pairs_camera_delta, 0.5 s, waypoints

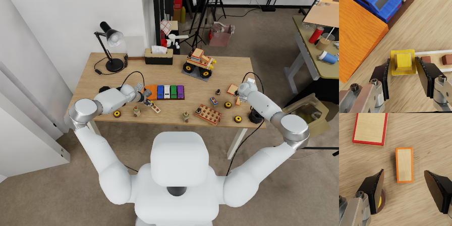R 489 -107 1373, 22 9 97, 91 35 -24, 54. L -130 -68 1408, 38 18 91, 66 63 -41, 31. Camera 1177, -1 -55 -84

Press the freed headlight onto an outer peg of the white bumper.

R: position x=+0 y=+0 z=+0 grip=+1 | L: position x=-1 y=+7 z=+9 rotation rx=-0.4 ry=-0.4 rz=+0.3 grip=-12
